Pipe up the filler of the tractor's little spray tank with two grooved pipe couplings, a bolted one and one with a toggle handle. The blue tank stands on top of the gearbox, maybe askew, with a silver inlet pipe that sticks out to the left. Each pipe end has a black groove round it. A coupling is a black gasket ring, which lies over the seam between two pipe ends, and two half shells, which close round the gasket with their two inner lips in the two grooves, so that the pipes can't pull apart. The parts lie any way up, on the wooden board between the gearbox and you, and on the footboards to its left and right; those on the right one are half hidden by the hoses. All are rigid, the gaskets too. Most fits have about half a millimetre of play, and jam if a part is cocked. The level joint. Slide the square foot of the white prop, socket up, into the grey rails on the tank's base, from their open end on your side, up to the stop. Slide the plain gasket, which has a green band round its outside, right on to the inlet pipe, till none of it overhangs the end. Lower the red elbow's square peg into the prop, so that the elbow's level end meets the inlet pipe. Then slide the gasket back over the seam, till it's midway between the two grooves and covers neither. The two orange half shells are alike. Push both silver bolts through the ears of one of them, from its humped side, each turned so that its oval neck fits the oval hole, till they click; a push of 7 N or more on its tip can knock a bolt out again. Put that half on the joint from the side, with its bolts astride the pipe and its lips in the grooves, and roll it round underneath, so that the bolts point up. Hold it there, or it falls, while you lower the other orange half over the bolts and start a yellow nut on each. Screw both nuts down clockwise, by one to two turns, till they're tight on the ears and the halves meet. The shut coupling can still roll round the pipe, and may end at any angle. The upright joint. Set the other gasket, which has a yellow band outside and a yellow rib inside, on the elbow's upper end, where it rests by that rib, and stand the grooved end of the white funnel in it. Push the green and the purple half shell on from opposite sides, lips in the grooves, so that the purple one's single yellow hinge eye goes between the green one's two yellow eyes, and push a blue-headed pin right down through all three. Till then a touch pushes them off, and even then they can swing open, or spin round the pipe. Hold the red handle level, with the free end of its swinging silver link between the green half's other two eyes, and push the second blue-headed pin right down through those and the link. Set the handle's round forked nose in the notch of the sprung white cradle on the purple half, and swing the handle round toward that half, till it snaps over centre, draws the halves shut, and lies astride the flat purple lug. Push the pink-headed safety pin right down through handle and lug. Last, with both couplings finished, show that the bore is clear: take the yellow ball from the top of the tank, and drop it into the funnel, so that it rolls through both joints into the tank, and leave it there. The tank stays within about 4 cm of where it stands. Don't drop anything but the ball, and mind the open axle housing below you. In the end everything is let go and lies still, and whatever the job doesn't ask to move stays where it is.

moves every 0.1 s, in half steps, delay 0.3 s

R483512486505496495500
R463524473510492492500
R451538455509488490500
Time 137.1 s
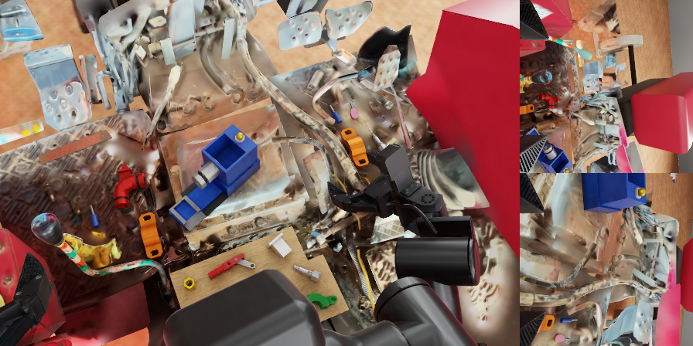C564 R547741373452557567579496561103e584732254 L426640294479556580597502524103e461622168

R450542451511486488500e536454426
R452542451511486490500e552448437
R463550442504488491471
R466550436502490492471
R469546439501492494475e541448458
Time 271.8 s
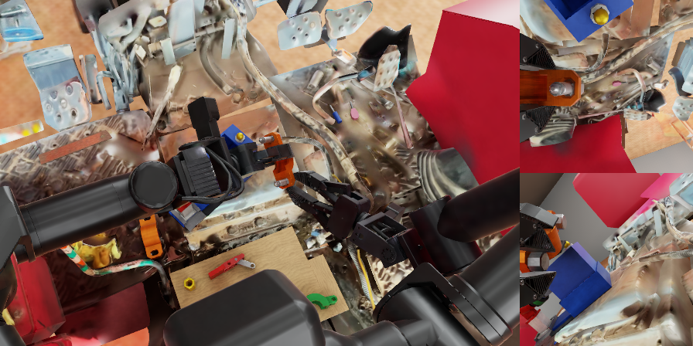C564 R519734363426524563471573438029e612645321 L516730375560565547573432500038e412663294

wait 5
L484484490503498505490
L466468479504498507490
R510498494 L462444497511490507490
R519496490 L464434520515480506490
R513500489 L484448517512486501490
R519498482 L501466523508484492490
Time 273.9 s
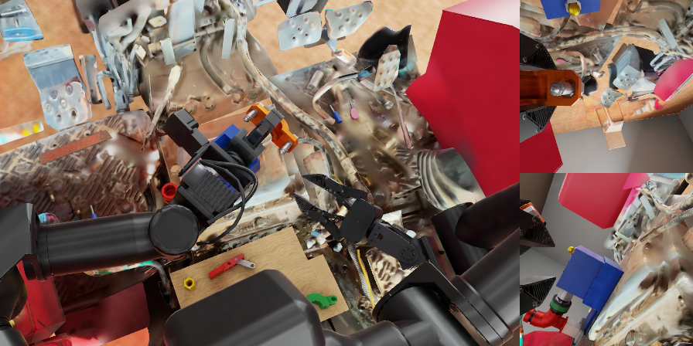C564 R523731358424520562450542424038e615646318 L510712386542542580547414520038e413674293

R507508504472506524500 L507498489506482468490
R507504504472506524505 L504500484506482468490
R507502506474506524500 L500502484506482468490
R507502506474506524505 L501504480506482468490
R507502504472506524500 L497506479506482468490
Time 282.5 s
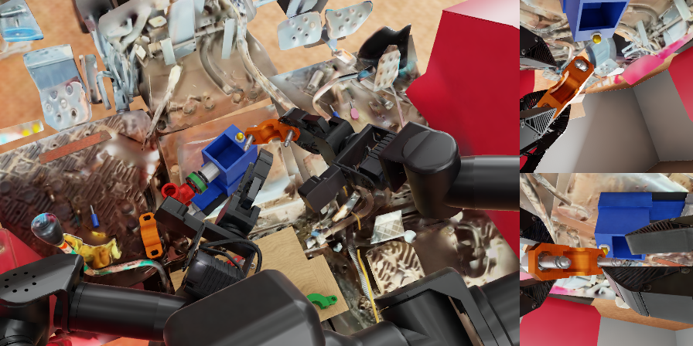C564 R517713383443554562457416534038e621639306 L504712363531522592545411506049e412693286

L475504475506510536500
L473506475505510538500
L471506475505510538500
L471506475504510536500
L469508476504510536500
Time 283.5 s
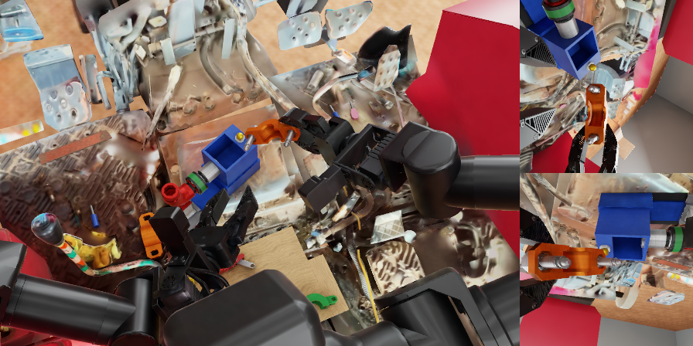C564 R517713384443554562457416534038e620639306 L492720348528539588590459489049e400666283

L452518478497508536500
L449522480495506536500
L444528484492504535500
L441532488490502535500
Re496490501 L462516495495502521500
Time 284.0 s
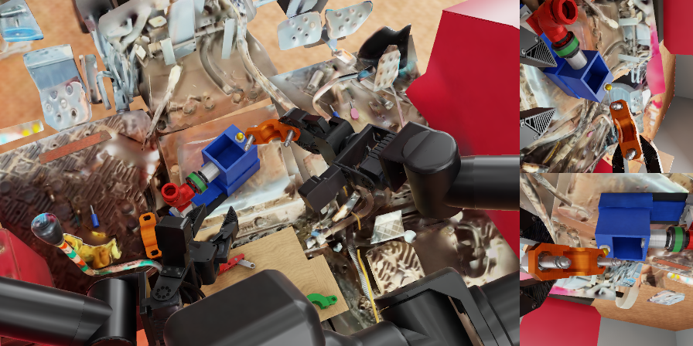C564 R517713384443554562457416534038e620639306 L481726342520550584598490482049e397654280

Re496490501 L463520499490498514500
L453538499484494517500
L452532503486494517500
L457536508485492511500
L454544512480486505500
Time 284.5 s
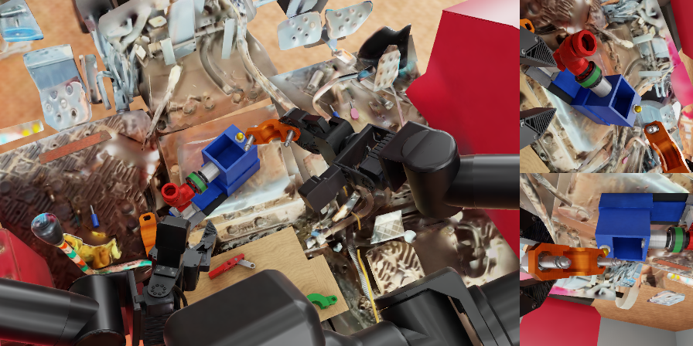C564 R517713384443554562457416534038e620638306 L469736340508563577598509483049e397645278

L458540512483486504500
L465538516484486500500
L462550513478482497500
L472536512484486498500
L476538513484484496500e511506513
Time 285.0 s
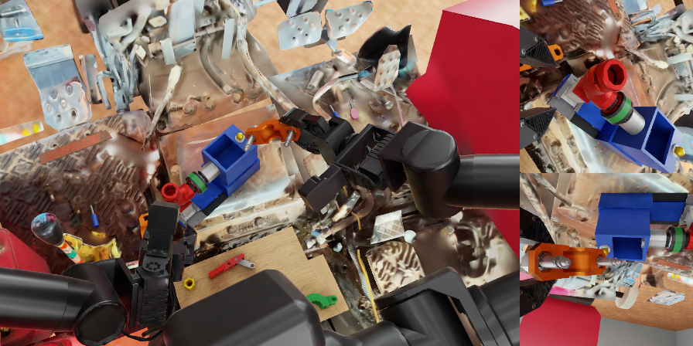C564 R517713384443554562457416534038e620638306 L458747341496576565599512492049e399643278

L473552510479480493500
L477536509487486495500
L480538505485486492500
L475556502480480491500
L478540507487484495500
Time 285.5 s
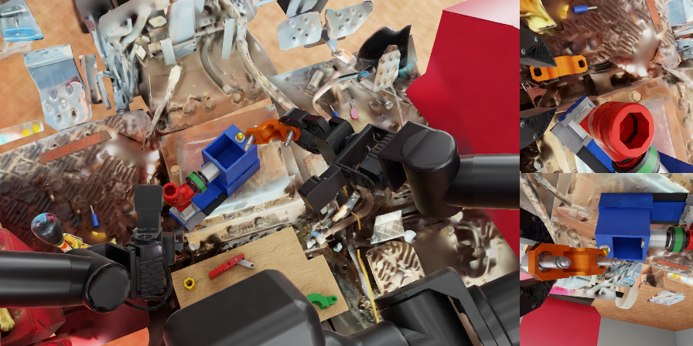C564 R517713384443554562457416534038e620638306 L450759343490586551600508506050e400646281

L488536499487488495500
L488538497487488493500
L486536499489488493500
L489532495489490495500
L494518501495494497500
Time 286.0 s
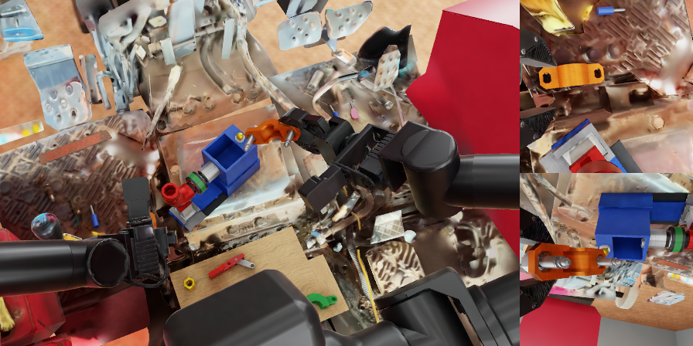C564 R517713384443554562457416534038e620638306 L444770343490593536598503519050e400650283

L498514501497496497500
L497514497497496497500e507502506
L496514499497496497500e507500506
L494512499496496499500
L494510501496496499500
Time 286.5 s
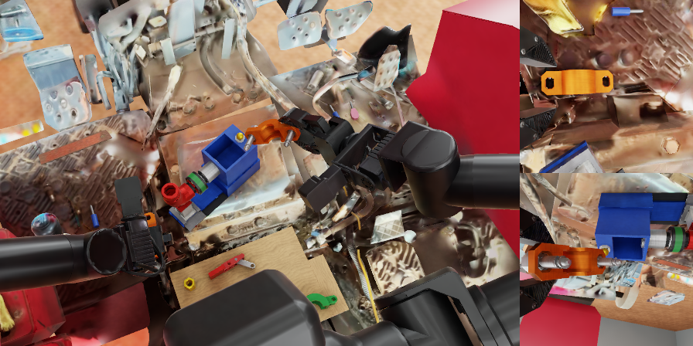C564 R517713384443554562457416534038e620638306 L443776342492595529597500525050e401654284

L497512497
L496510499496498499500
L497508497
hold
hold
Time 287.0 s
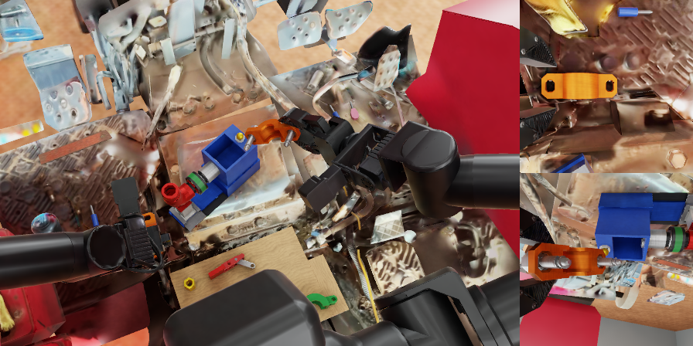C564 R517713384443554562457416534038e620638306 L441779341492596525596500528050e401655284

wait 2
L501512504500498498500
L501524506
L499528506
L499526504
L497522503
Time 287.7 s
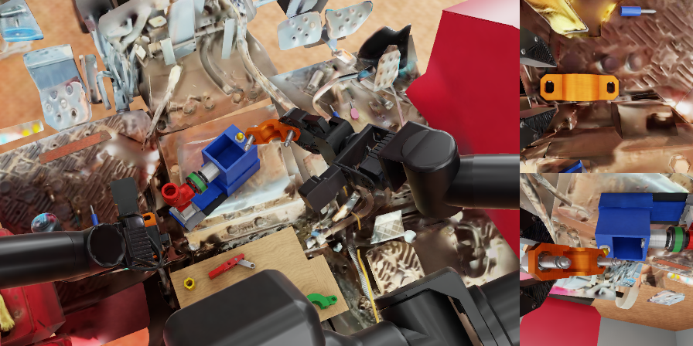C564 R517713384443554562457416534038e620638306 L441781342493596525596500529050e402656285

L497518503
L497516503
L500514502
L500512500
L500510502
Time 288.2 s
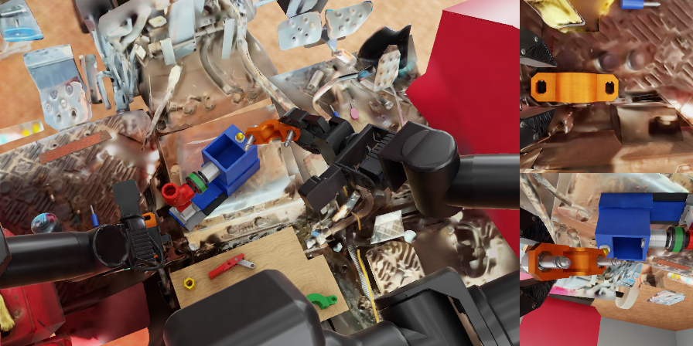C564 R517713384443554562457416534038e620638306 L440786343493596525596500529050e403660287

L498510501
L498506501500500500460
L500502500500500500460
L500500500500500500460
L500500500500500500463
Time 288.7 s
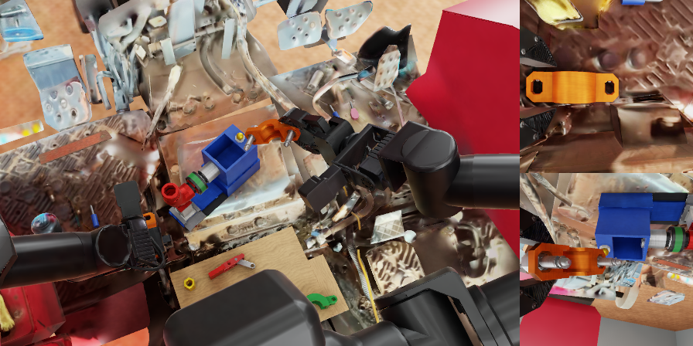C564 R517713384443554562457416534038e620638306 L440789343493597525596499529041e404661288

L500500500500500500463
L500500500500500500463
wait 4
R484496482492504500490 L500482500
R470490464484510500490 L500464500
R454492442477512503490 L499454506505506505490
R456500436472516506490 L499454512512512509490
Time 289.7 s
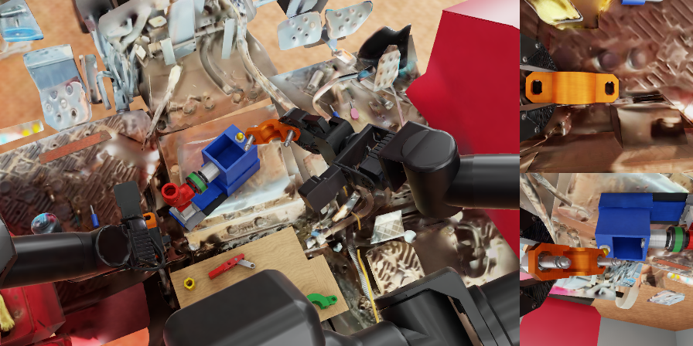C564 R517713383445556562457417537038e620640308 L441788343493597525596500529038e404660287

R467512434469518507490 L500464508517518514490
R479524435468520505490 L495472503519522517490
R488528439471520501490e452456546 L498470500519524517490
R494526449473520500490 L496464499518524519490
R498526458475522500490 L494458501518526519490
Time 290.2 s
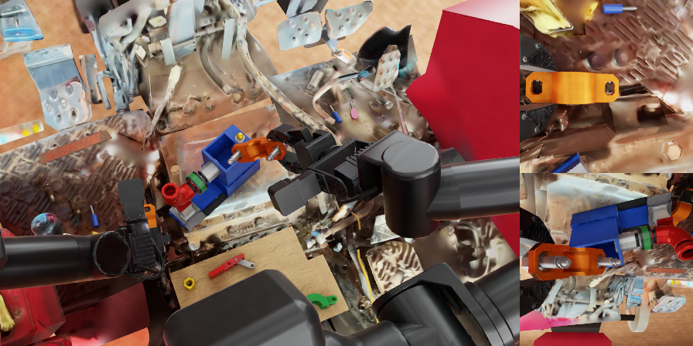C564 R510715369453570555469429564038e617646316 L440779345488592536598506517038e403654286

R501526463475524502490 L494452501518526519490
R502526466475524502490 L489442503516526518490
R504526468475526502490 L488436505514528518490
R501524471479524501490 L482428514508526516490
R499520477482520500490 L479424518503522513490
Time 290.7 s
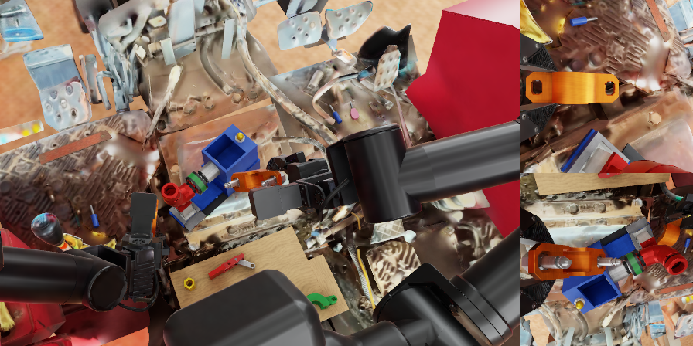C564 R511723356463582544487448585038e607638324 L440769344485583554598521495038e404647284

R500518482484518500490 L482424524506518510490
R498516483485518501490 L482426524497512503490
R498518481485518501490 L481426520488510497490
R498518481485518501490 L479412534491508496490
R496520483484522498490 L481410526487502493490
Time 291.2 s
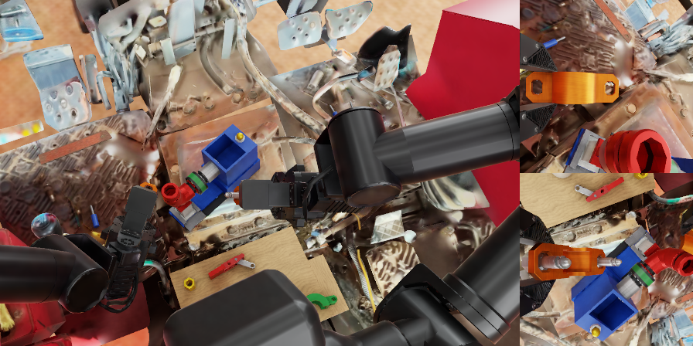C564 R511728350470588536505464593038e600634327 L436754346489582556593529476038e405631277

R494520482482524498490 L486412517482498488490
R495518486486518499490 L488422518486498488490
R493516488486518499490 L487422509490496491490
R489516487486522499490 L491422494486496488490
R488516491486520497490 L493420496486496488490
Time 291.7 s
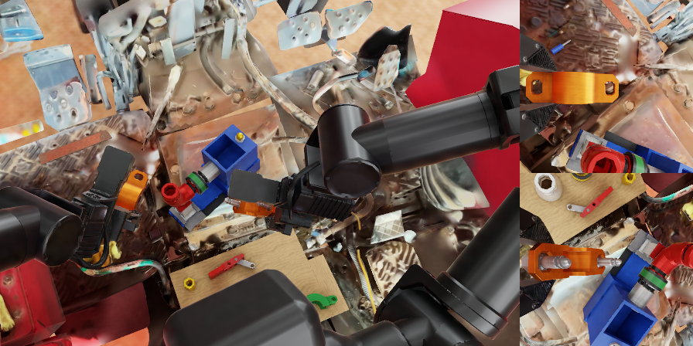C564 R509732345477593528522477595038e594632331 L433736348498591542594516470038e409616268

R488516489486520497490 L491422494488496489490e523466473
R485514492486522497490 L496422485488496489490
R483516492486522497490 L490424481490494491490
R474516498484526496490 L492428482492496492490
R469516499484528496490 L494438482494496492490
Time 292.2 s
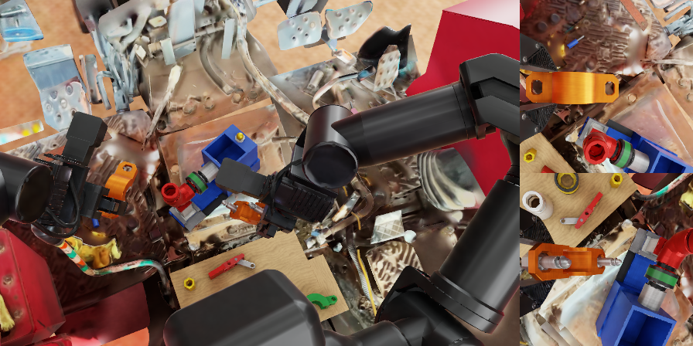C564 R506736341483597520540488591038e586631334 L432719343508596527596500472038e413608261

R477512503491518496490 L496456491
R477512503491516496490 L498478501
R472510504491518496490 L500492502
R471508507493516496490
R478506505492512498490
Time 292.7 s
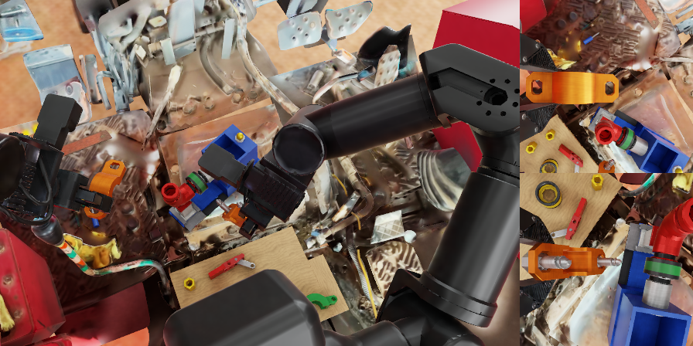C564 R499739341490599511557497582038e575630337 L431708338512597522597494475038e415604257

R482506506494510499490
R485504503497508497490
R487504503499506498490
R487504503498506500490 Le491506502
R489504503496508499490 Le491508502
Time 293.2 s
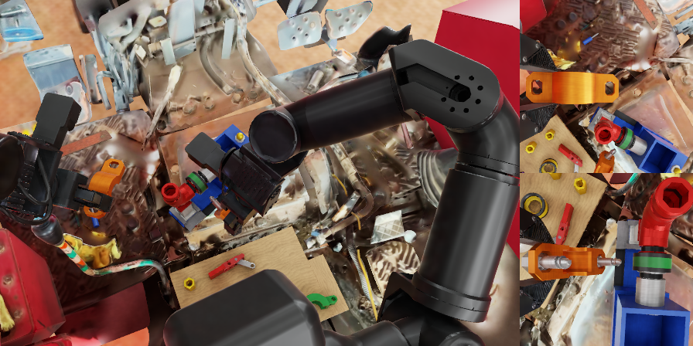C564 R494740342494600507566499575038e568630339 L431707339512597522597494475038e415604256

R489502503496506499490
R491502502
hold
Re503508505
Re505508503
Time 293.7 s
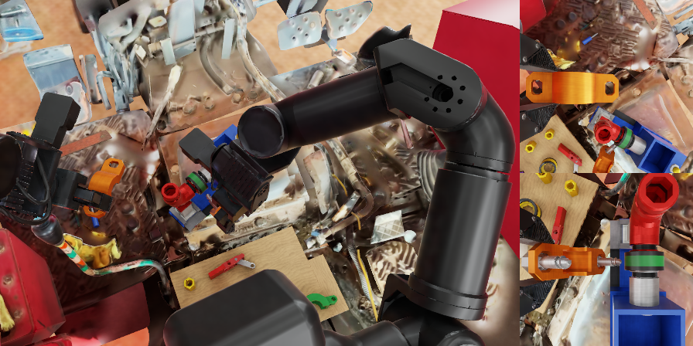C564 R491741343495600505570500572038e564630340 L431707339512597522597493475038e414605256

hold
hold
hold
R497500505498502500490
R494500509
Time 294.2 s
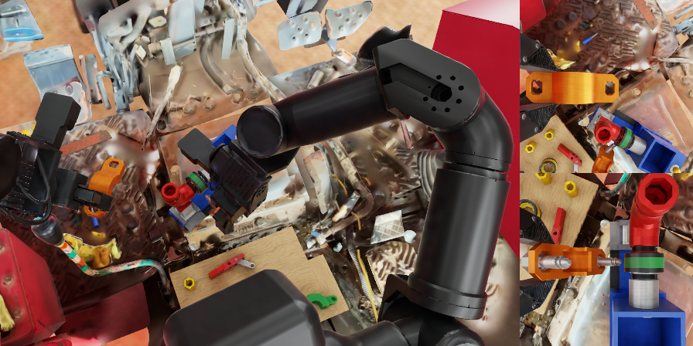C564 R491741343495600505570500572038e564631340 L431707339512597522597494475038e414605256

R490502508499500498490
R490502506
R493502504
R493502504499500498490
R491502504497498497490
R490502508e486514507
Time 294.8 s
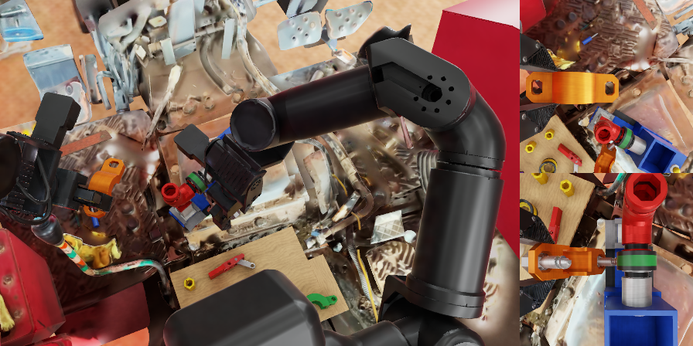C564 R490741345496600504570500571038e561632341 L431707339512597522597494475038e414605256

R490504508499500498490e488516507
R493504504
R493502504499500498490
R492502506
R490502508497500497490
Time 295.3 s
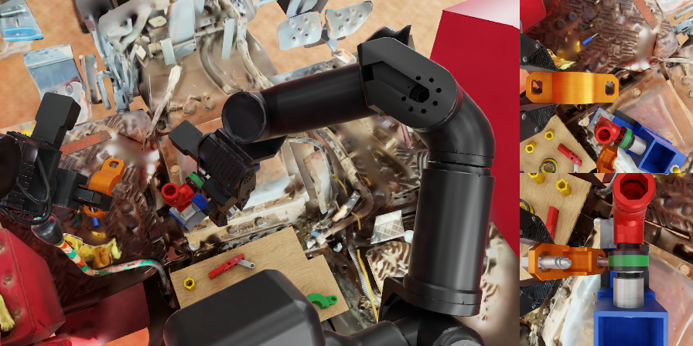C564 R488742347498600502570500572038e558633342 L431707339512597522597494475038e414605256

R490502506
R493502504
R493502504
R492504506501500502490
R490504508503500505490e507512506
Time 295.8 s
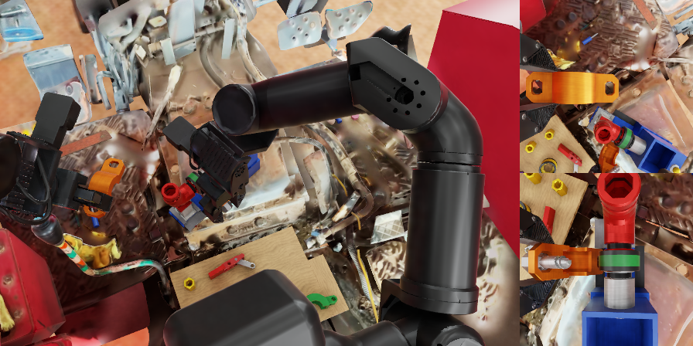C564 R486742349500600501570500571038e555635342 L431707339512597522597494475038e414605256

R491504504
R493504502501500502490
R492502506503500503490
R492502506
R491504504503498503490
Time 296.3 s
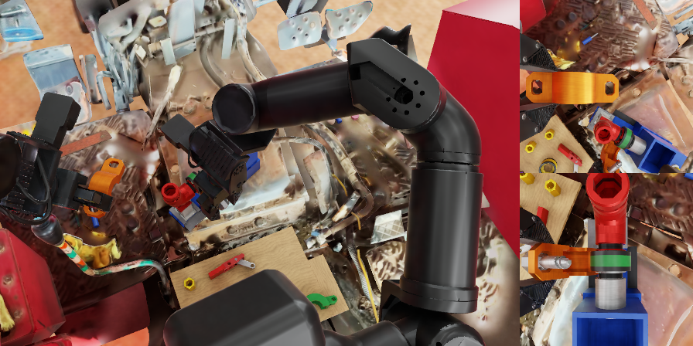C564 R484743351497600502570500571038e555636343 L431707339512597522597494475038e414605256

R490504508
R492502500501500502490
R493504504501500502490e507514506
R493504504503500503490e509516506
R491506504503500505490
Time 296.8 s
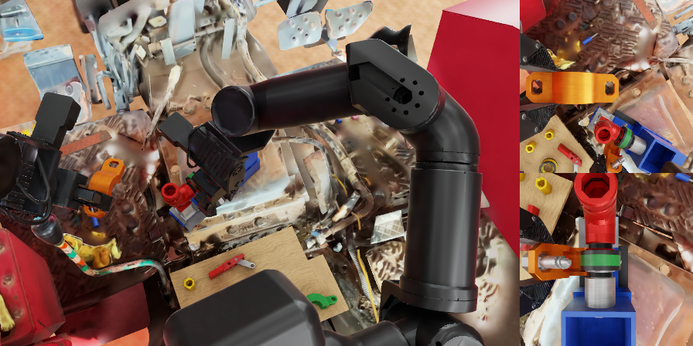C564 R482743353495600505570500571038e555637343 L431707339512597522597494475038e414605256

R490504506
R493502502
R495506503508500508490
R496510499515500514490
R503512488513498515490
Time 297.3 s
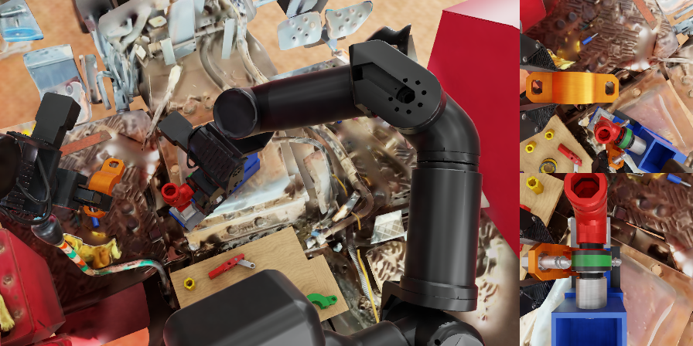C564 R480744355493599507570500571038e557639344 L431707339512597522597494475038e414605256

R504512493513498515490
R501514494513500515490
R502516492513500513490
R502514492513500513490
R502514492513500515490
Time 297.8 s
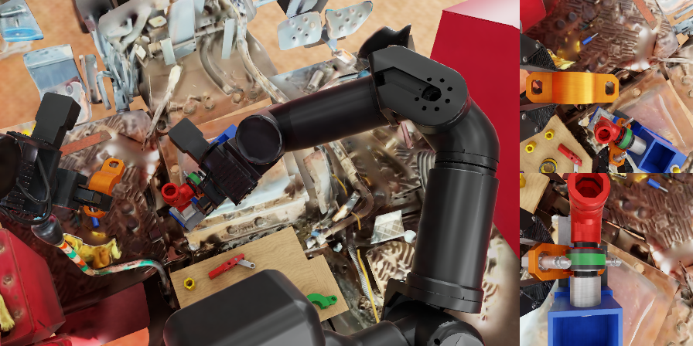C564 R479746356478595522570500572038e566642344 L431707339512597522597494475038e414605256

R501514494513500515490
R502516492513500515490
R501516494513500515490
R502516492513500513490
R501516494513500513490
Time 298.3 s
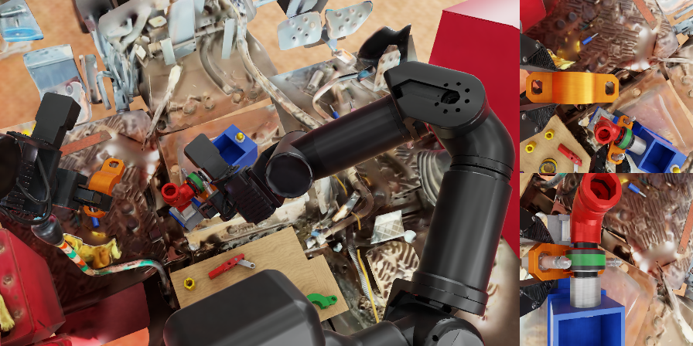C564 R478748357465587535570500572038e574648344 L431707339512597522597494475038e414605256

R499516494513500515490
R501516496513502515490
R501518494511502515490
R501518496513500513490
R500516498513500513490
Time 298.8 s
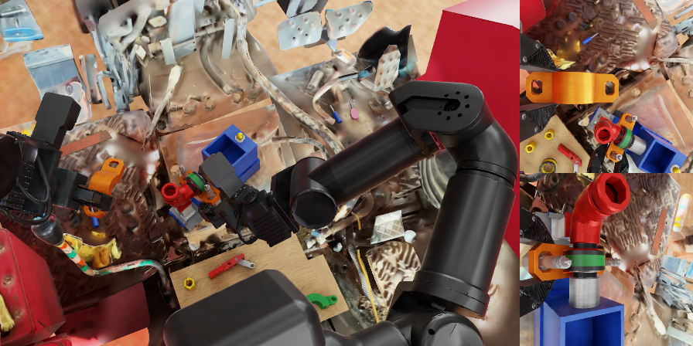C564 R476750358453575547570499572038e579657345 L431707339512597522597494475038e414605256

R499516498513502515490
R500516502513502515490
R500518500511500513490
R500516502513502513490
R497514503513502515490
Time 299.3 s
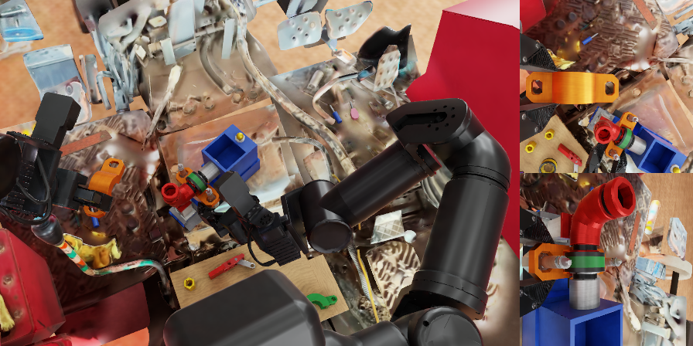C564 R475752359443560556570500572038e580667344 L431707339512597522597494475038e414605256

R498518500513500515490
R497514503513502513490
R497514503513502513490
R493510502515500516490e497554487
R495512505515500516490e496554485
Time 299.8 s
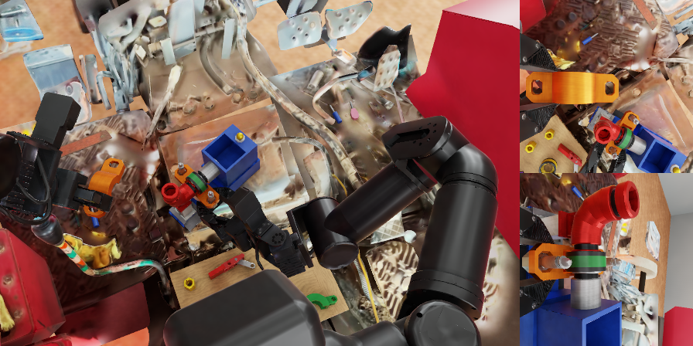C564 R474754361436543563570499571038e580678343 L431707339512597522597494475038e414605256

R500510502506502510490
R500508498
hold
hold
hold
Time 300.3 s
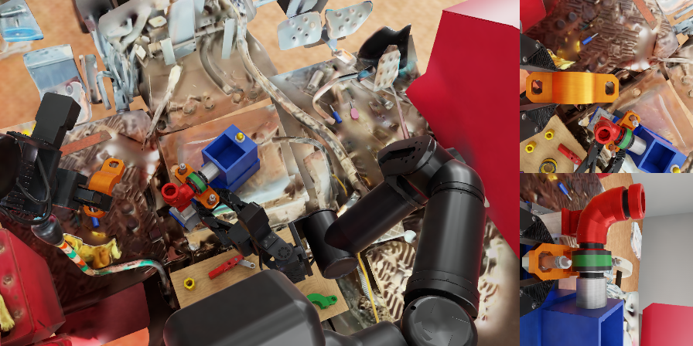C564 R473756362432530567570500571038e578687341 L431707339512597522597494475038e414605256

R499496498
R500492498
R500490498
R502490500
R502490500
R502492500
R502492500
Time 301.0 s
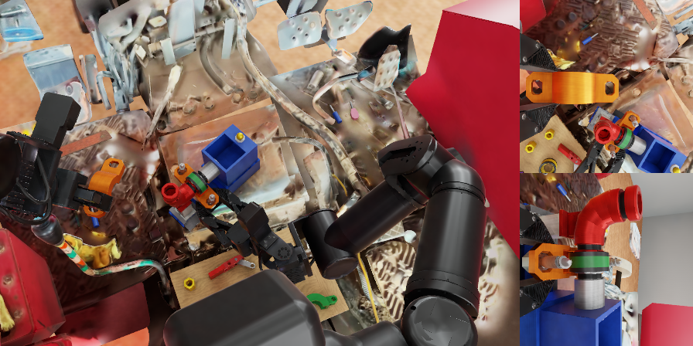C564 R472755361432530567570500572038e579687341 L431707339512597522597494475038e414605256

R502492499
R502492499
R502492500
R502492500
R502492500
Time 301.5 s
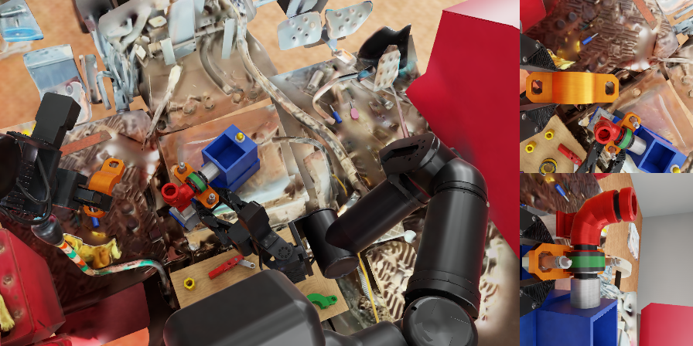C564 R473753361432530567570500571038e579686341 L431707339512597522597494475038e414605256

R502492499
R502492500
R502492500
R502492500
R502496500
